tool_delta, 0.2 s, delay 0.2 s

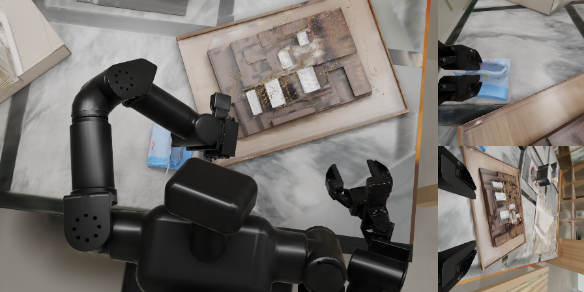R 338 1447 201, -12 57 81, 99 2 14, 82. L -107 1609 270, -52 85 8, 84 52 -13, 9. Camera 1703, 0 99 16, 100 0 0

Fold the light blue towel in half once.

L500501500501500500521
